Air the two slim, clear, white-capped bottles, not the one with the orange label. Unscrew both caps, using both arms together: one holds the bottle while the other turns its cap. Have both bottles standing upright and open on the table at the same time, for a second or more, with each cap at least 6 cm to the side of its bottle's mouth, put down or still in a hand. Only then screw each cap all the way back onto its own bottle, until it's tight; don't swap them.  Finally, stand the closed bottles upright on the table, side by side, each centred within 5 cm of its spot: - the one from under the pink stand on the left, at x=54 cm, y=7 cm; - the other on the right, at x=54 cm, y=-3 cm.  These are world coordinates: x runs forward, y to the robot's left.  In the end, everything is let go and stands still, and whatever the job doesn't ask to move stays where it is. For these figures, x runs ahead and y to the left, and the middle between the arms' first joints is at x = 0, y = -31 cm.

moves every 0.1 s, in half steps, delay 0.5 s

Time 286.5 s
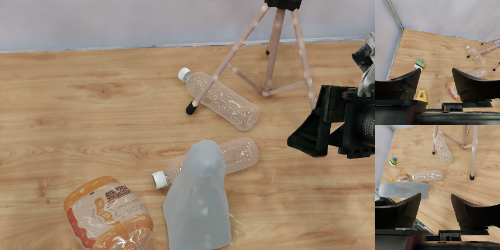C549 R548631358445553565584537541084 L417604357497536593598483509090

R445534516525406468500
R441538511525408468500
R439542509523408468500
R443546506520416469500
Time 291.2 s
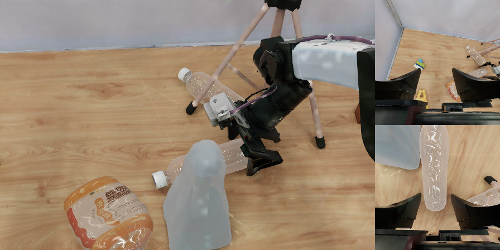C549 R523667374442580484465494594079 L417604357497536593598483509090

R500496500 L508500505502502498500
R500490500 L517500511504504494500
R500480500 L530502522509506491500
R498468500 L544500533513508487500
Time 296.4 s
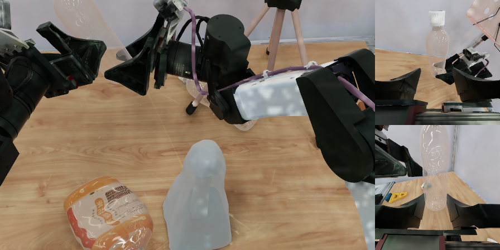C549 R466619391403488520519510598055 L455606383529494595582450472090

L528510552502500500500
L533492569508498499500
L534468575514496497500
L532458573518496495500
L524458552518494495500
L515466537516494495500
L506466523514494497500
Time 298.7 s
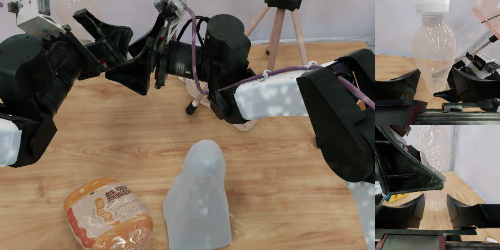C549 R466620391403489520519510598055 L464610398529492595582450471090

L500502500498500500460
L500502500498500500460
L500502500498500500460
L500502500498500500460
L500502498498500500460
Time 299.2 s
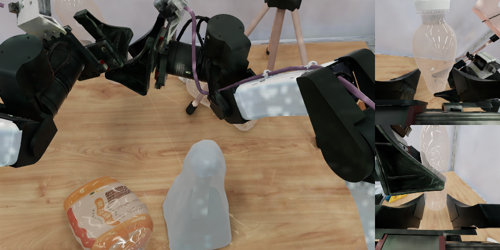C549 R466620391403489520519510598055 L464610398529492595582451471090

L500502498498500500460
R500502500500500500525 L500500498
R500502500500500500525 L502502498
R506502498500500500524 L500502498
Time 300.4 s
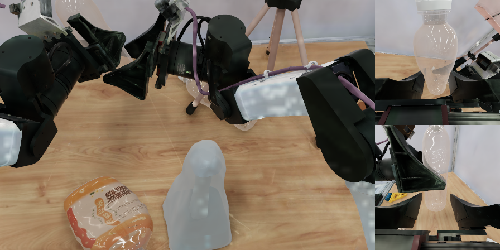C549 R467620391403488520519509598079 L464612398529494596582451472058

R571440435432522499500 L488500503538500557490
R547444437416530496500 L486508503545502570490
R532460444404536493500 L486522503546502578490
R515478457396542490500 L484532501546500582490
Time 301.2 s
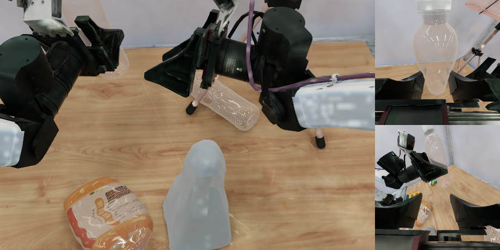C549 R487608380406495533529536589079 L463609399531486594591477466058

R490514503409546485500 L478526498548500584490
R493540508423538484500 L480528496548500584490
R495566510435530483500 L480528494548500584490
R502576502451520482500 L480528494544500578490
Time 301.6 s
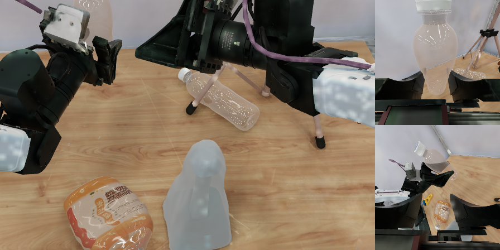C549 R485599375412514546542568560079 L462611400538480590592518465058

R506562498467514485500 L482532495540500573490
R504540496481508490500 L487530493532500557490
R500524498488504493500 L491530491523500544490
R498520498492502495500 L493528491514500529490
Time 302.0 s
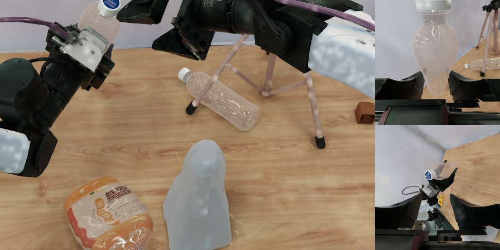C549 R481591376421531553550582528079 L459612401547476585578557473058

R498518498494502496500 L493528491507500519490
R498518500494502496500 L490530493501500510490
R498518500496502496500 L488532495498500506490
R500514500 L488534495496498504490
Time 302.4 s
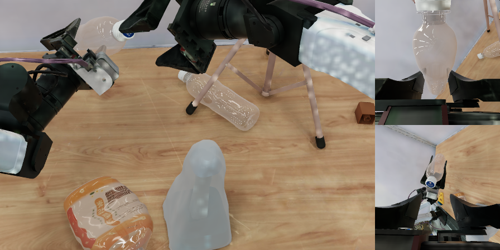C549 R482597376426542553556582512079 L457613402554476580556582487058

R500504500 L486534495496498504490
L488532497494498504490
L494520498
L498504500
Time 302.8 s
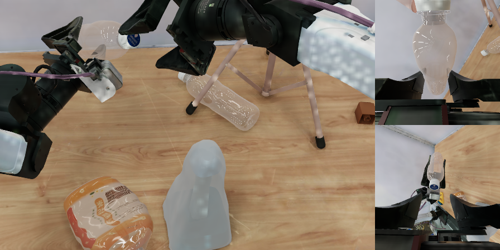C549 R482598376427544552557582510079 L458612401557475578549587492058

hold
hold
R492500505500500502485
R485502513502500502485
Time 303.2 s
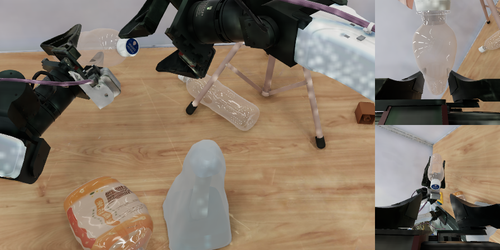C549 R482600376428545553558581509079 L456616401557478579548587490058

R476508520502500502489
R468510528
R465510531
R465506531506500506500
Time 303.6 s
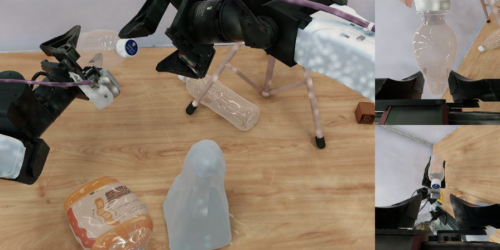C549 R482600376428545553558581509077 L456616401557478579547588490058

R472498528508502507500
R478492524508502507500
R484484519508502507500
R489478515508500507500
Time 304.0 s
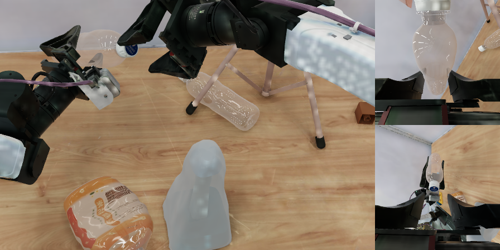C549 R479603378428547551559581508064 L456616401557478579547588490058

R493480513508500507500
R493482512506500504500
R493486512506500504500
R493486510506500504500
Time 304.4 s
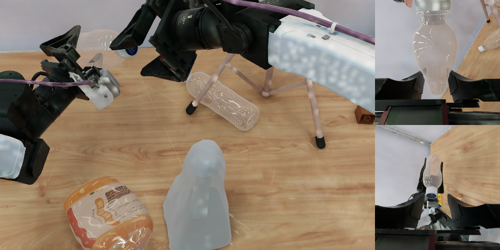C549 R476606380429548551559581507064 L456616401557478579547588490058

R495488510
R498492506
R498494504
hold
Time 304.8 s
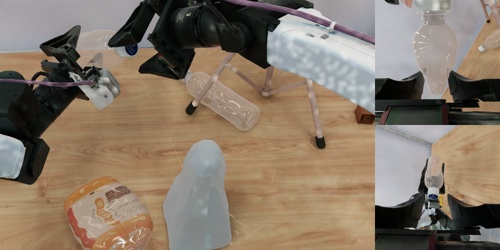C549 R475605380428547552558581508064 L456616401557478579547588490058

hold
hold
hold
hold
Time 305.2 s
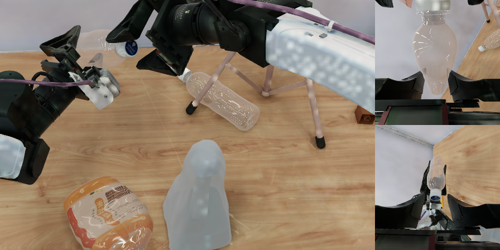C549 R474604382428544553557582510064 L456616401557478579547588490058

R502502500498500500460
R504504500498500500460
R504504500498500500460
R502502498500500500471
R500502498500500500472
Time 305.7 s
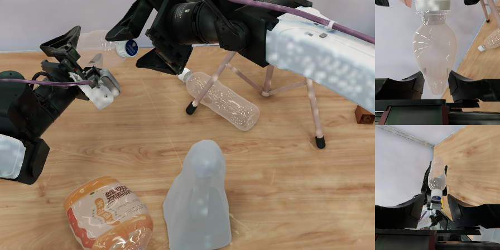C549 R474604382427544553557582510064 L456617401557479580547588490058

R502502498500500500472
R502500498530482478490
R500498498560464456490
R500496496587448435490
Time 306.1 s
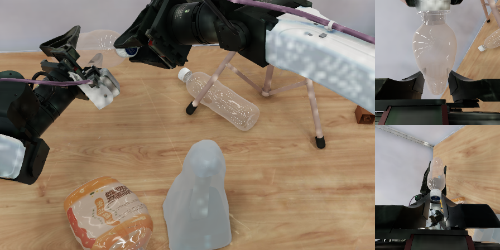C549 R474604382428544553557582509029 L456617401556478580547587490058

R500496496604440422490
R502498496611436416490
R502498496615434415490
R504500496615434413490
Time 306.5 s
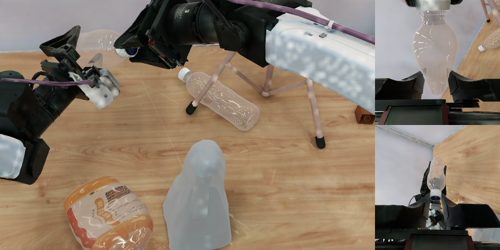C549 R475604382428544553559580514029 L456617401556478580547588490058

R504500494615434413490
R506498494615434413490
R509498491615434413490 L500496498
R511498489615434413490 L502494498
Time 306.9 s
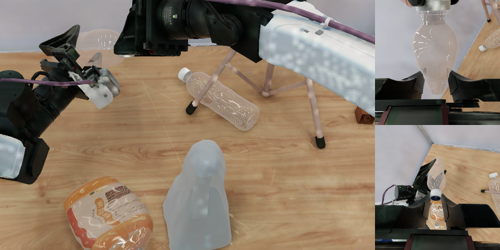C549 R474603382427544553568543559029 L456616401556478580547588491058

R511498489617434413490 L506494496
R515496487585452434490 L504492496
R519492487556468456490 L504492496
R532482476530484476490 L504492496
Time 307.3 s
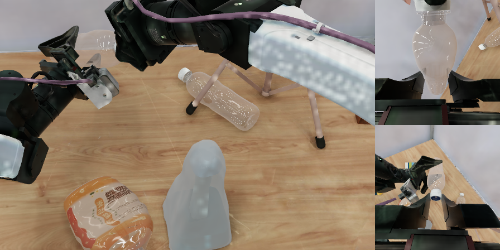C549 R473604381427544552549481585029 L455617401556480581547588490058

R547472466517492487490 L504492498
R553470462511496493490 L502494498
R551466464506498494490 L492498501
R536480473 L490504505
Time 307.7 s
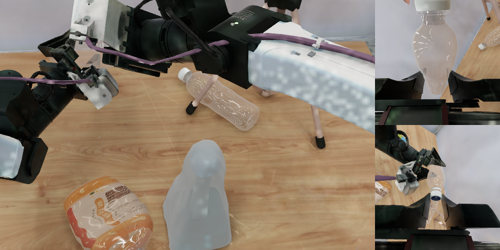C549 R474604380428545552510432573029 L455617401556480580547588489058

R526498480498500494490 L490508505
R521514486497500492490 L494510504
R519518485495500492490 L496510504
R519516487497500492490 L496508504
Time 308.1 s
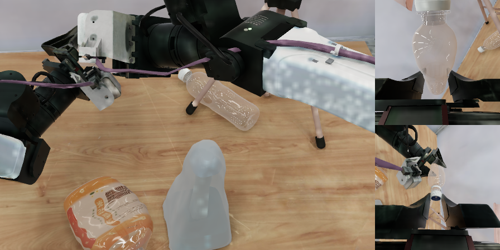C549 R477601377427544552503425566029 L457616400558478578547588491058

R519516487497500492490 L496508504
R517510487496500494490 L496508504
R513500491 L496508504
R508492497 L496508504
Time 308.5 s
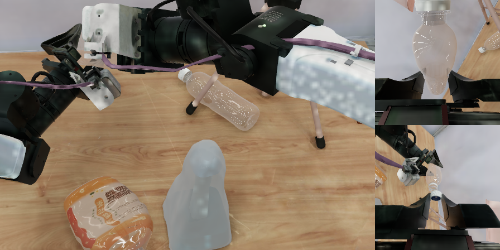C549 R478597376426542553503424565029 L457615400558477578547588491058

R504494500 L496506502
L496504502
R500504502
hold
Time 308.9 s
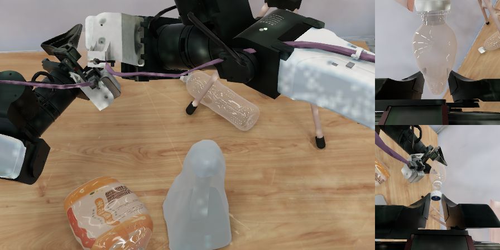C549 R480600374428546552500425566029 L457615400558477578547588491058

R498504502
hold
hold
hold
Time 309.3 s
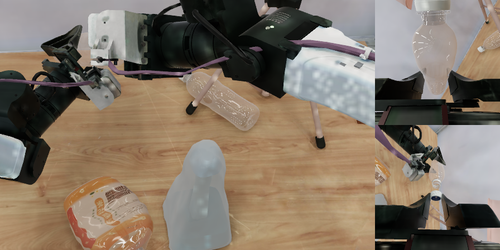C549 R481599374428545552500425566029 L457616401557478579547588490058

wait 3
R516516497494506498490 L488510505495496490490
R535528495487512493490 L473518512490494479490
R573554486473524488490 L446538524479486458490
R606566476461534485490 L423558536472480442490
R629578464451542482490 L410572543466476427490
R638584458447546480490 L406570545464474421490
R636592454443546480490 L406558545468474415490
R636602450442546477490 L408546545475472414490
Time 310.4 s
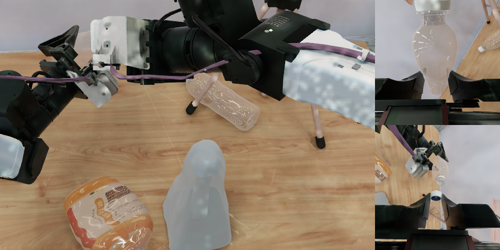C549 R483602374430549552499427568029 L454617401555478581551585488058

R635606444440546477490 L408546549477472414490
R633604440440546477490 L408554549475472414490
R629602438442546477490 L420570546478476422490
R629600438444546478490 L433592541479480430490
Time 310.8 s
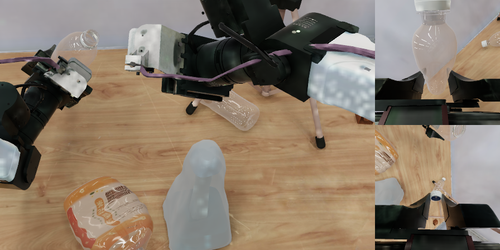C549 R500613371445565552507441581029 L441631407537483591576563481058

R625604435444546476490 L462588529486488453490
R620608433444544474490 L486572519492494471490
R614616433444542474490 L501530512501500486490
R610626430444542472490 L507500515508502495490
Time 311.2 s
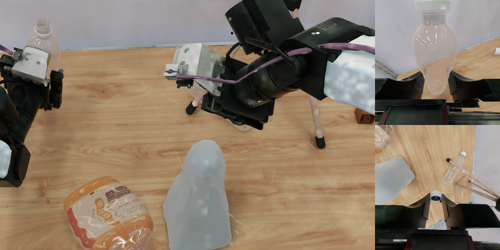C549 R520628366464583543521463590029 L426640412516486598596526488058

R603628434446538474490 L507500511506502496490
R593626439452536476490 L507498511
R564610455465526483490 L507498511
R539594469479518488490 L507498511
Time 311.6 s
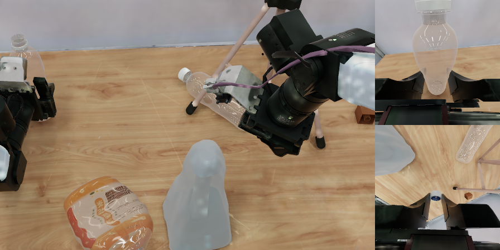C549 R539642360481594528538481590029 L418654415505495600600502495058

R515564487490508493490 L507498511
R504540496496504496490 L507498509
R502522500 L508500505
R502514496496504498490 L506500502
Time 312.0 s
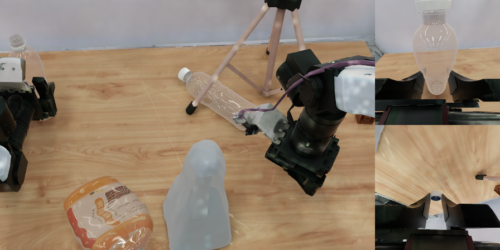C549 R555661351496600506554498584029 L418654415504493600600500496058

R503512490492504497490 L504500500
R505510484490504497490
R505510482490504495490
R505508484490504497490
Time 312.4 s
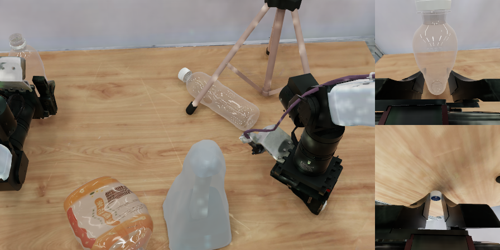C549 R558671349499600501557500582029 L418654416504492600600500496058

R503508484490504497490
R503506486492502497490
R503500492
R502496494
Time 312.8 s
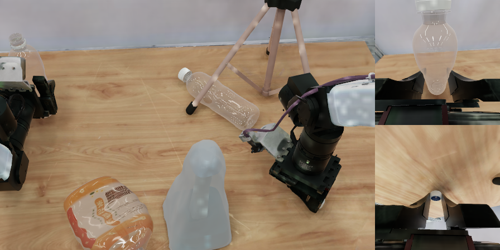C549 R557671350498600503557499582029 L418654417504491600600500496058

R500496496
hold
hold
R500496504
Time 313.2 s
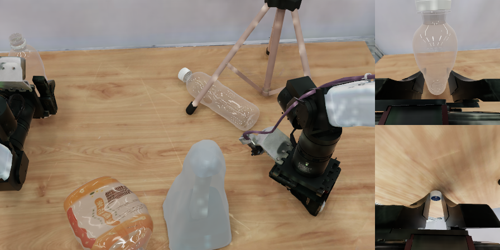C549 R558673349499600500558500581029 L418654417504491600600500496058

R500498504
R498498504
R498498506
R498498504
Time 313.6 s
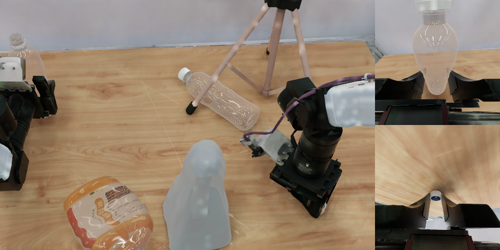C549 R558673348500600498558501581029 L418654417504491600600500496058

R498498504
R498498504
R498498504
R500498504
R500498504
R500498504
R498498504
R498498504502500500540 L500500500500500502532
R500498504502500500540 L500500500500500502532
R500482504502500500540 L500500500500500500530
R500466502502500500521
R479442536518502505516 L499498492498500502500
R461422565531502512511 L499494482496500502500
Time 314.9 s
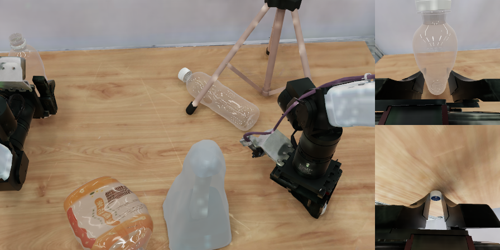C549 R558672348500600498558502581029 L418654417504491600600500496058

R440432602547506520500 L499488462492500501500
R424450623556508522500 L498478446488500501500
R415476634562508527500 L499454436490502499500
R408486649566508529500 L501434434494502500500
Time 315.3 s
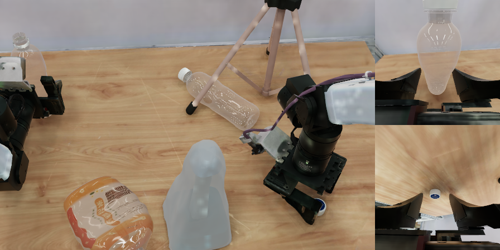C549 R558671350500600500558500581079 L418654417504491600600500496088

R412494652564508529500 L510426425493504491500
R418502648558508529500 L516426417491506483500
R435506619544506523500 L543412417490510471500
R449498594537504519500 L568400421491516459500
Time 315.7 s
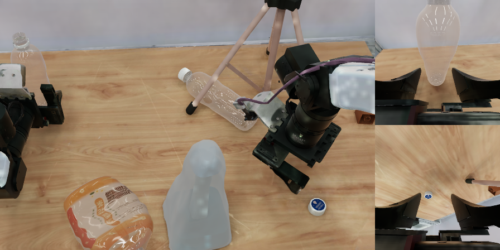C549 R551661363493598520560488579085 L418656411504498600600499496088

R463490565527502514500 L597396433490520449500
R473488544519500512500 L617402441488524445500
R480492531513500507500 L624416447485526441500
R482496523510500507500 L620426453481524440500
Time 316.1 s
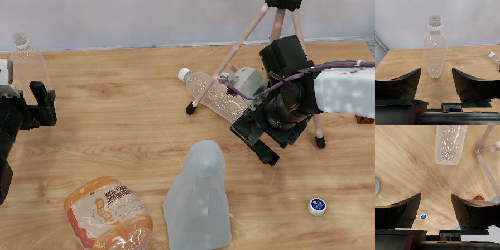C549 R541662380483588544564476573085 L420645400506500600600497494088

R484500519508500505500 L605430462480520444500
R485500517506500504500 L594422473484516447500
R485500515506500504500 L566430483489508457500
R489500509 L543446489491504467500
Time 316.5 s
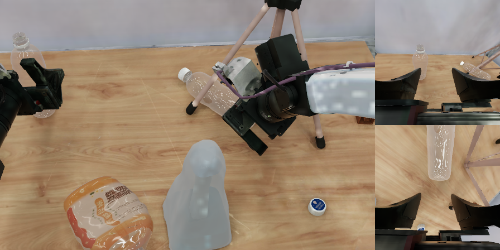C549 R537662388480582553566472569085 L433623391516495599596478483088

R494498506 L518470495494498477500
R498500502 L502480500495496486500
L498480502499496490500
R500504496 L496480502500496494500
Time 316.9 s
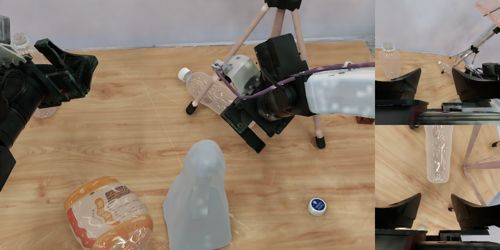C549 R536662390479581555567471568085 L452612384529495596585454472088

R502504496 L496476502502496494500
R502504496 L496474502504496494500
R502504496 L498474502504496494500
R502504496 L498478500
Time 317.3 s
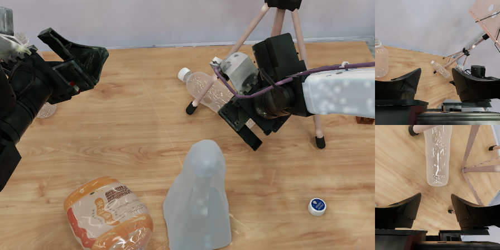C549 R535661391478579557567470568085 L456610383531497595579446473088

R502504496 L500488500
R502504496
R502504496 L502504500
R502504496 L502504500
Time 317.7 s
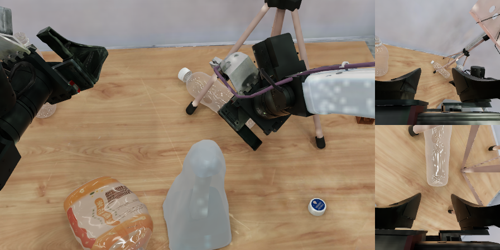C549 R535661391478579557567470568085 L456609383529497596579444474088

R502504496 L502504500
R502504496 L500504500
R502504496 L500504500
R502504496 L500504500
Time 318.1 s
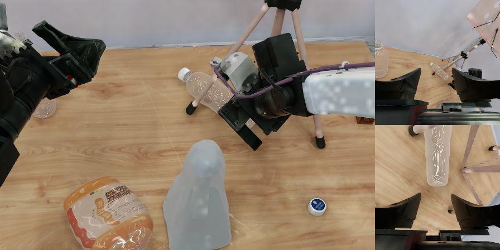C549 R535661391478579557567470568085 L455606383528495596578443474088

R502502496
R502502496 L500504500
R502502496
R502502496
R502504496
R502502496 L500504500
R502502496
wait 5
R490496519506500502500
R483494537512500507500
R472506556515496511500
R462512575519494516500
R460510581519494517500
R458498579519492517500
R459488563519494516500
R465492543515494513500
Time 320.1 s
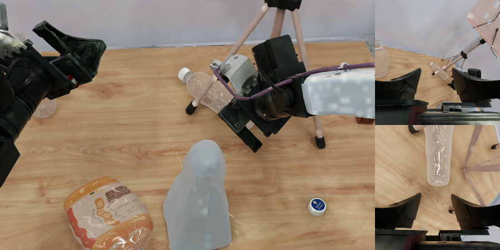C549 R535663391478580556567471568085 L455606383528495596578443474088

R476494530511496509500
R482494525508498507500
R488494521506498506500
R488494519506498504500
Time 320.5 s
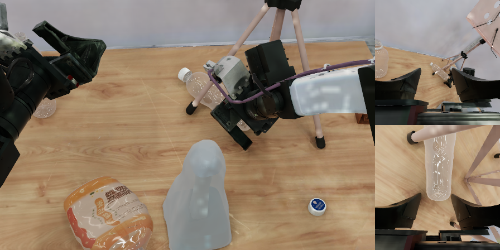C549 R531668398473577558567472569085 L455606383528495596578443474088

R489494517506498504500
R489494517506498504500
R493494515504500504500
R495496512
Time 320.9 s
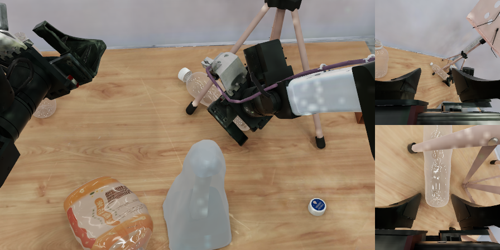C549 R529668400471574560567471568085 L455606383528495596578443474088

R496496506
R498496504
R500496502
R500496502
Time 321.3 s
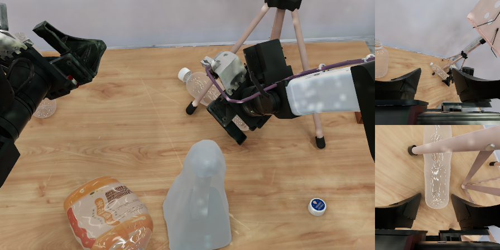C549 R528668401470573561567471569085 L455606383528495596578443474088

hold
R500496502
R500496500
hold
R498496502
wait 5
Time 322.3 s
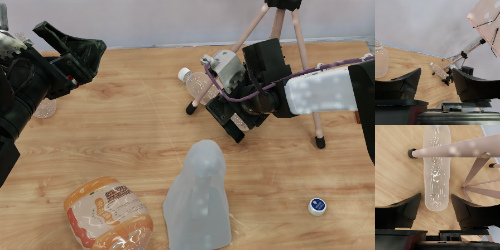C549 R527668402469573561567471568085 L455606383528495596578443474088

R502500498500500500460
R502500500500500500460
R502498500500500500460
R502500498500500500460
R500500498500500500460
R500498498500500500460
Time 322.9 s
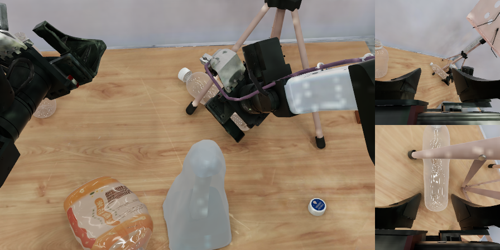C549 R527667403469572561567471568080 L455606383528495596578443474088

R504498494
R509498491
R517496481
R522496470498500500490
